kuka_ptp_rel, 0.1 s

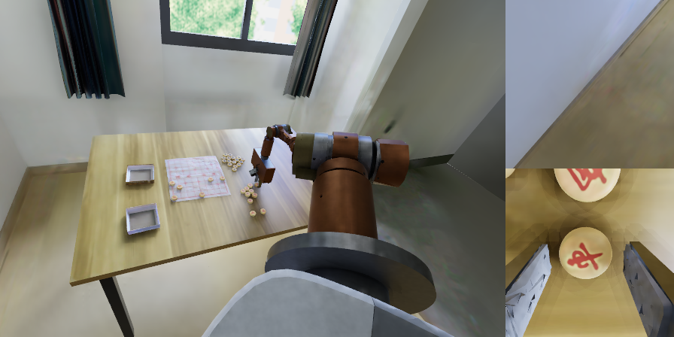R joints 91 -43 -57 -58 54 86 -80, 409 -885 21, 0 0 -100, 75 -67 0, 33. L joints 73 98 -94 -82 10 45 -17, 611 472 -73, 65 2 -76, 2 -100 -1, 84. Base. Head -62 45. Camera 140 -46 778, 27 -74 -61, -87 -46 17

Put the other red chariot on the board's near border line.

R: PTP_REL {A1 0.10, A2 -0.16, A3 -0.09, A4 0.15, A5 -0.06, A6 -0.12, A7 -0.08}
R: GRIP(10.3)
L: GRIP(83.1)
